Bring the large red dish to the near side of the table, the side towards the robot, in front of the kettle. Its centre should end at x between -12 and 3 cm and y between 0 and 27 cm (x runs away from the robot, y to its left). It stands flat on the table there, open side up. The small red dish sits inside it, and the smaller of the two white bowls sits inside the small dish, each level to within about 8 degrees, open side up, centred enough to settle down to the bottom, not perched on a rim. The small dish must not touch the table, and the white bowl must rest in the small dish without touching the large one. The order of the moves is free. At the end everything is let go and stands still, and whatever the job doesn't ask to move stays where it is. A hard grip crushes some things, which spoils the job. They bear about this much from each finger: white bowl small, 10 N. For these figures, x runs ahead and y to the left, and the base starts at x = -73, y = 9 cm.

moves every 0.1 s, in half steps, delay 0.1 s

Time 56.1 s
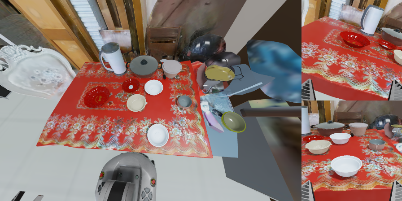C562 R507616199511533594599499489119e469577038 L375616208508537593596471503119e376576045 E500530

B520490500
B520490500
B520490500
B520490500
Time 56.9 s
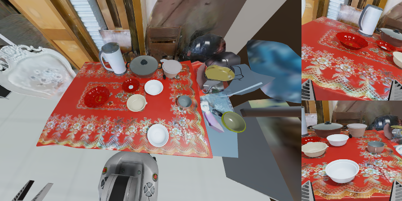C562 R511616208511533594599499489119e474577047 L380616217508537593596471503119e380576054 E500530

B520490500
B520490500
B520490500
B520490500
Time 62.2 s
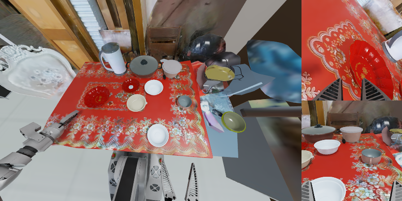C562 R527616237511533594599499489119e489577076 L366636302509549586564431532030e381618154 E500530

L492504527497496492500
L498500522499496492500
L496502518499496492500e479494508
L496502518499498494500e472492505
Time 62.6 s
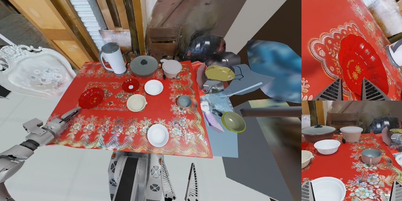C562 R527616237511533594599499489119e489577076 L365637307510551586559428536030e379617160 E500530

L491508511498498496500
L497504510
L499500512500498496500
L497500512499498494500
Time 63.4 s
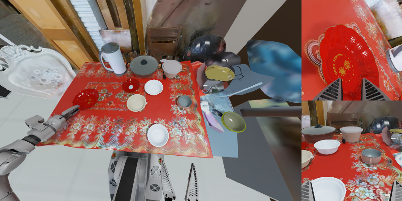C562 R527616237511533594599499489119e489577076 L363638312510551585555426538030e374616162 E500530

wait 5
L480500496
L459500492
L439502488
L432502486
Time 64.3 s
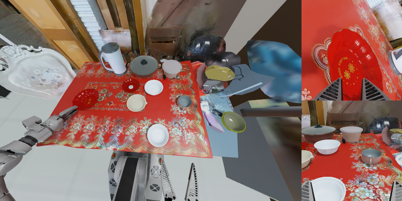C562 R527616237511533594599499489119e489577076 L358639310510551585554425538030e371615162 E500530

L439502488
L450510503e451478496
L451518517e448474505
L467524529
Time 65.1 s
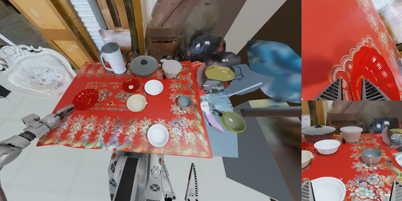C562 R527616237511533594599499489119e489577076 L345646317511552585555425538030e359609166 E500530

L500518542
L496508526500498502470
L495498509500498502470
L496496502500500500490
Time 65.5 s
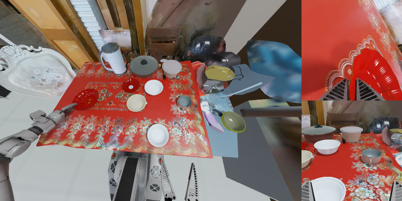C562 R527616237511533594599499489119e489577076 L345650323510552585554426539007e359607171 E500530

hold
hold
hold
L500474500
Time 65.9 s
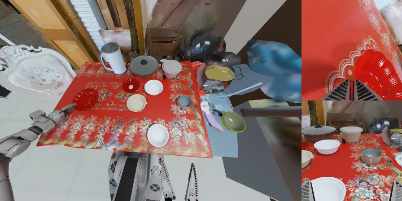C562 R527616237511533594599499489119e489577076 L345650324510552585555426539003e359607172 E500530

L500452500
L504440504
L502440504
L502462504
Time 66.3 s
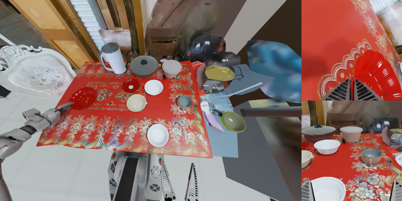C562 R527616237511533594599499489119e489577076 L345642323510552585555426539003e359607173 E500530

L502482504
L504496500
L502496500
L502496500
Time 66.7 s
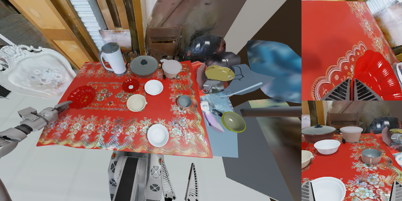C562 R527616237511533594599499489119e489577076 L345639324510552585555426539003e359607174 E500530

hold
hold
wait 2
L523500490500506500497
L544500478498512500497
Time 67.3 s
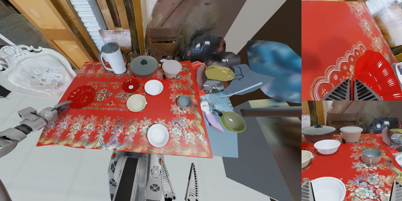C562 R527616237511533594599499489119e489577076 L346638323511552585555426538003e359607173 E500530

L557504469498516500497
L563504466498518500497
L565504464498518498497
L538502478498510500497e478492478
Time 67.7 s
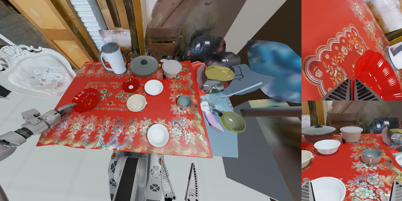C562 R527616237511533594599499489119e489577076 L358638317521552583558426532003e359608170 E500530

L538504478498510500497e472488475
L545506470498514500497
L559506464498516500497
L544504478498512500497
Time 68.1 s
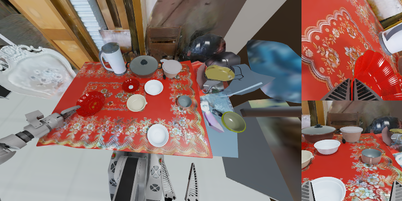C562 R527616237511533594599499489119e489577076 L367638312529553580561425528003e356607166 E500530

L544510478498512500497e474486482
L552514473498514500497e470482479
L538516472498512502497
L527522483498508500497
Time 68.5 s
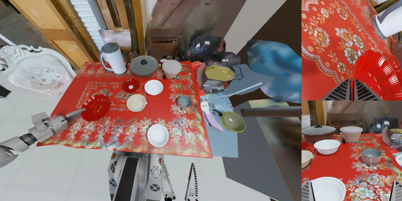C562 R527616237511533594599499489119e489577076 L377639308536554576563426523003e353605163 E500530

L523528488498506500497
L515532491e485488487
L509522493e481486490
L496518496
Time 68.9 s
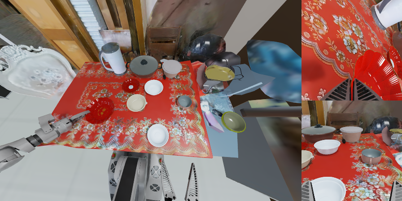C562 R527616237511533594599499489119e489577076 L382644305539554574564426521003e351604161 E500530

L500516500
L498520500
L498518500
L498516500
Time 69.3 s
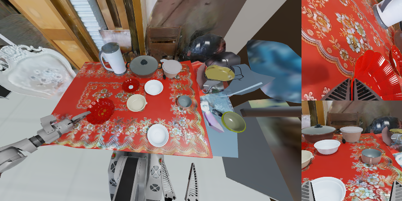C562 R527616237511533594599499489119e489577076 L382646305539554575564426521003e350603160 E500530

L498516500
L498516500
L500516500e492494499
L500510500e492494499
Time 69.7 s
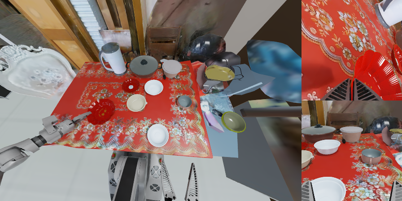C562 R527616237511533594599499489119e489577076 L382649305539554575564426521003e350603160 E500530

L496504500
hold
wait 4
L500502500500502500516
L500502498500502500516
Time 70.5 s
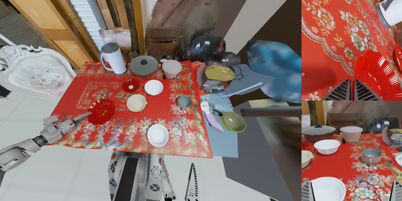C562 R527616237511533594599499489119e489577076 L382649305539554575564426521004e349603160 E500530

L500502498500500500512
hold
hold
hold
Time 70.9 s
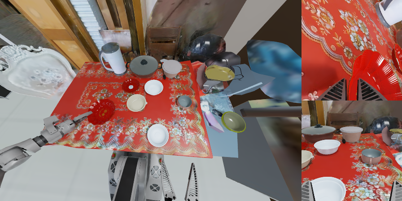C562 R527616237511533594599499489119e489578077 L382649305539554574563425521016e349602160 E500530

hold
R501506508494496505460 L482486496
R503514514489492509460 L465468491
R506518526483486514460 L457454488
R507522535480482518460 L457448486
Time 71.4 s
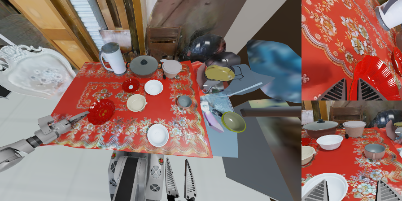C562 R527619238505539592600503493071e492586082 L377645304539554575564426521016e347601159 E500530

R503506530489488511461e558598589 L475468492
R503500530493490509484e567576592 L511470511498500498500e487486511
R509516527485488511500 L537458527496496496500e497494528
R507514530485488511500 L531454533500494498500
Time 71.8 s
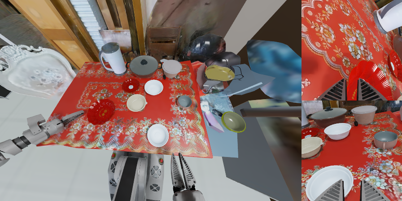C562 R528623243492550586599513502026e505606101 L375639304539555574563426523016e345598160 E500530

R505508530487488511500 L542466538500494496500
R507510528487488511500e655490546 L556480541497494494500
R520520524481486510500e670468539 L562480545497494494500
R522514520485490507500e633466528 L543482530499496494500
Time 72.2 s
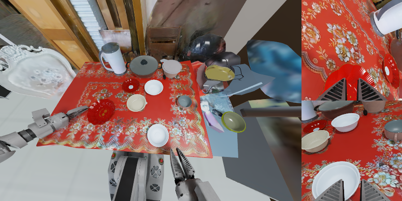C562 R526626247480556580597522509026e524612117 L384635311536557574561426528016e347600167 E500530

R526512524487490507500e610466540 L543484532499496494500
R522514526487490507500 L556494539497494494500e513500537
R512514527485488509500 L562492545497494494500e516498543
R508510517489492507500e564464524 L533490531
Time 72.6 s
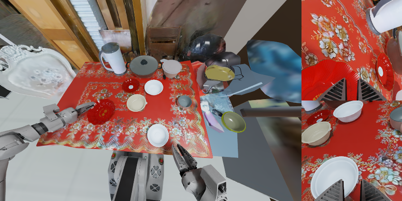C562 R529629251469562572594531514026e545606125 L395634318536557574557424531016e352602174 E500530

R512512517491492507500e562458520 L535492533500494496500
R508520519487488509500 L550500540498494496500
R512518525485488509500 L560496543495494494500e524498548
R512508519491492507500e553450525 L537492531498494496500e509492533
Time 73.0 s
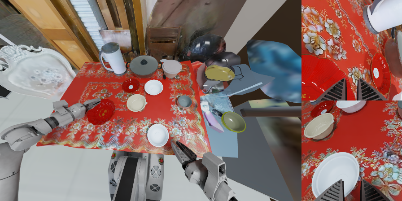C562 R529632255459566563590539518026e558599132 L404634324535558574555424534016e356602181 E500530

R510508517491492507500e556440519 L535492533500494496500
R506518518485490509500 L550500538497494494500
R512516523485490509500 L560500543495494494500
R514500523492494505500e541440530 L539496533498496496500
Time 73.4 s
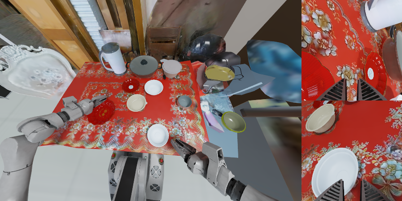C562 R530636257450568553586547520026e567589139 L413635331533559574551423538016e361602188 E500530

R514498523496496502500e538438519 L539498531498496496500
R509508513494494505500 L543508532498494496500e521490534
R509504513494496505500 L545508532498494496500e519488532
R512498517498498502500 L527504530500494496500
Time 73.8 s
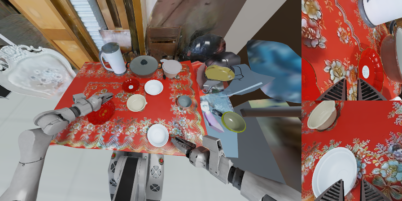C562 R531638260445569547583552521026e573580145 L423637337532560573549423542016e366601195 E500530

R507496513500498502500 L522500522
R505496510 L521502514498498498500
R503498506 L517502513
L515502513
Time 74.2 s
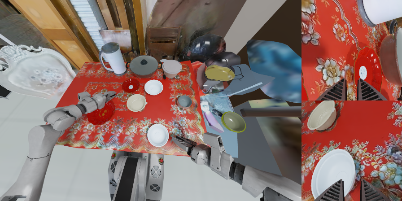C562 R531637261443569545582553522026e574578148 L427638341531560573547423543016e369600199 E500530

L513502511500498498500
L511502509
L511502507e497492510
L511502507e497490510
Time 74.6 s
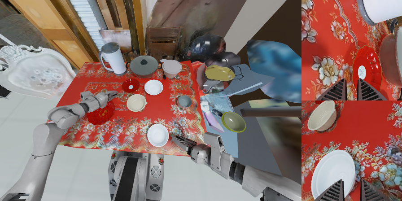C562 R531637262443568546582553522026e574578148 L429639342531560573546423544016e371600201 E500530

L505500510
L509500507500498498500
L506498503
L504498502
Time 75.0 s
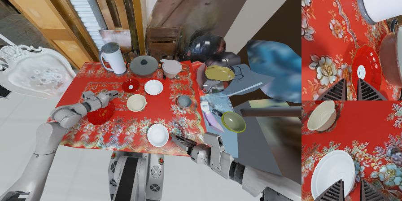C562 R532637262443568546582553522026e574578148 L430639343531560573545423544016e371598203 E500530

hold
hold
R489516509 L510514517
R478530520498500498500 L517530531
R473528533 L522538542
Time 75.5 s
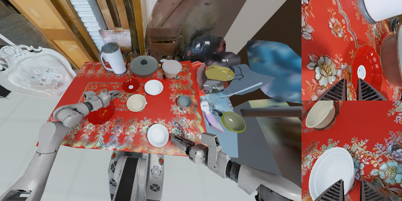C562 R530641261443570544582553521026e574579149 L432642345531560573545423545016e373598204 E500530

R471518539 L524538546498498500500
R471520537 L520528542
R473522535 L518514539
R473520533 L513512537
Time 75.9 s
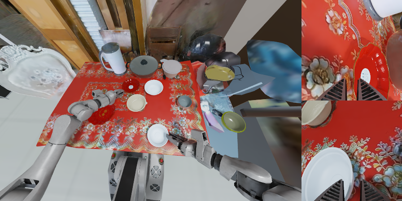C562 R524649266444570544582553521026e571583153 L436650353530561573545423546016e378593212 E500530

R473518533 L515512537
R484506522502502502483e497504512 L510504523502500500483
R495494512502502502483e504492504 L505496508502500500483
R505492508502500498494 L500496502
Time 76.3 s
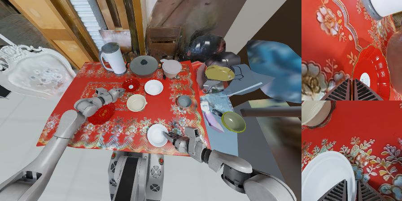C562 R519653270444569545582553521011e569587156 L438652359530561573545423545003e382588217 E500530

R502494504
R500494502
R500496502
R500480502 L493494489
R500464500 L484490477
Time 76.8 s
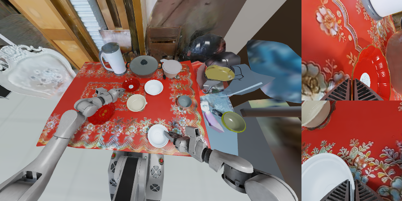C562 R520652271444570545582553521007e569586156 L438651358530561573545423545003e381589217 E500530

R502446500 L479488472
R502440498 L484486473
R502460500 L490490483
R502470500 L497470492
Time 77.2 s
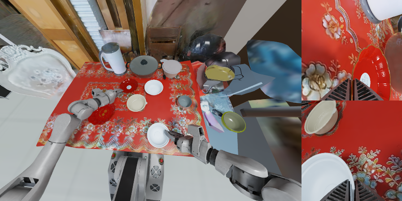C562 R520643271444569545582553521007e571583157 L435648354530561574545423545003e378592212 E500530

R502462498e514472501 L502446496
R502472500e514474499 L502450500
R506492503 L502468502
L502482500
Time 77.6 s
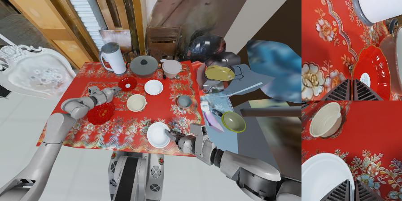C562 R520637271444570545582553521007e573579158 L434641353530561574545423545003e377593212 E500530

L502484500
L502484500
L500484500
L500484500
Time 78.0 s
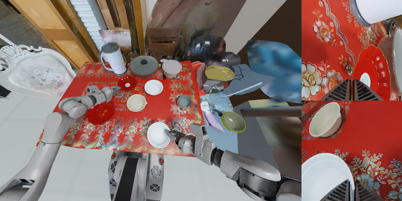C562 R520637271444570545582552521007e573579158 L434638353530561574545423545003e376592212 E500530

L502488500
L502492500
L502496500
L502496500
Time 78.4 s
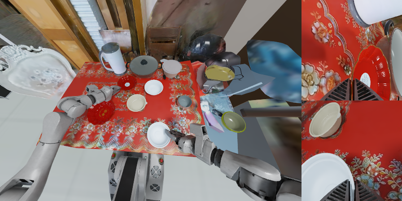C562 R520637271444570545582552521007e573579158 L434637353530561574545423545003e376592212 E500530

hold
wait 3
L484496481498504500497
L467494465498506502497
L453500452498508504497
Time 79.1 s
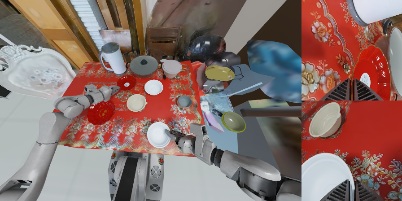C562 R520637271444570545582552521007e573579158 L433635351531561573546423545003e374593210 E500530

L451504444496510504497
L449504442496510504497
L449502442496510504497
L449504442497510506497
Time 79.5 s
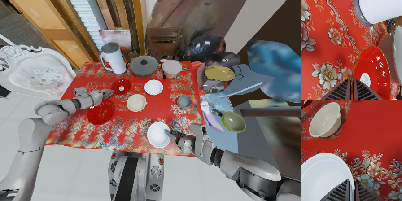C562 R520637271444570545582552521007e573579158 L423634341535563569550425543003e364594203 E500530

L449504442497510506497e436482464
L468506461496508504497e448476477
L459504466499506506497
L454498454498508504497
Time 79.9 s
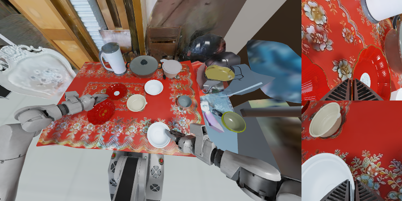C562 R520637271444570545582552521007e573579158 L415633332538565566555427541003e354591197 E500530

L447502445496510504497
L466508461496506504497e450462476
L466506461496506504497e445452475
L446498455498508504497
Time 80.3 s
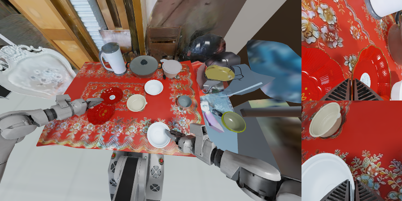C562 R520637271444570545582552521007e573579158 L408632323541567562558428538003e345587191 E500530

L441498447497510506497
L466508461496506504497e462454475
L468506463498506504497e459446474
L456502460498506504497
